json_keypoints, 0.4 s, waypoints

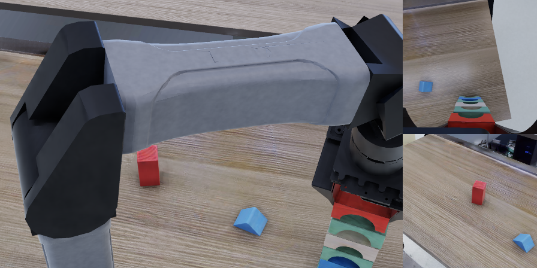R 182 -275 174, 43 -9 -90, -18 -98 2, 57. Camera -249 -186 764, 64 13 -76, 20 -98 0
{"arm": {"points": [130.9, -264.0, 282.4, 188.9, -237.4, 173.7, 175.3, -313.0, 175.1]}}

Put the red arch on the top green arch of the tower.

{"arm": {"points": [130.5, -265.9, 280.4, 189.4, -230.1, 171.5, 172.7, -322.6, 172.6]}}
